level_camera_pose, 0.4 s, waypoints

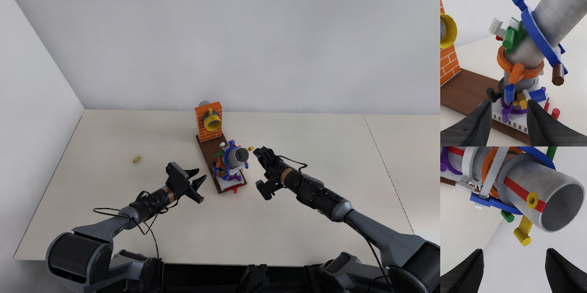R 134 696 433, -44 49 76, -50 -83 25, 55. L -73 758 404, 65 34 68, 72 0 -70, 30. Camera 929, 0 82 57, 100 0 0
R533674358456549576450417525055 L482689351565534568572500430030

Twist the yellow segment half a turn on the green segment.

R528669356472561574419443516066
